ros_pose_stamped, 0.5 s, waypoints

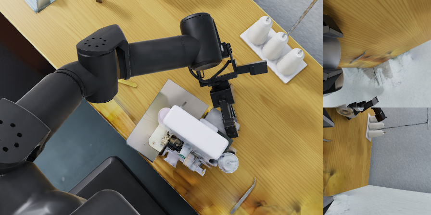R 252 -226 169, 95 15 -28, 16 -99 2, 107. L 411 11 52, -39 -86 -33, -44 -14 89, 57. Camera 165 18 1053, 15 16 -98, 74 -67 0
right_pose: {position: {x: 0.2515, y: -0.2260, z: 0.1691}, orientation: {x: -0.797, y: -0.070, z: -0.599, w: 0.043}}
right_gripper: {position: 0.1066}
left_pose: {position: {x: 0.4109, y: 0.0111, z: 0.0524}, orientation: {x: 0.754, y: -0.308, z: -0.022, w: 0.580}}
left_gripper: {position: 0.0568}

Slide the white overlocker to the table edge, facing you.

left_pose: {position: {x: 0.3950, y: -0.0331, z: 0.0844}, orientation: {x: 0.704, y: -0.356, z: -0.045, w: 0.613}}
left_gripper: {position: 0.0156}
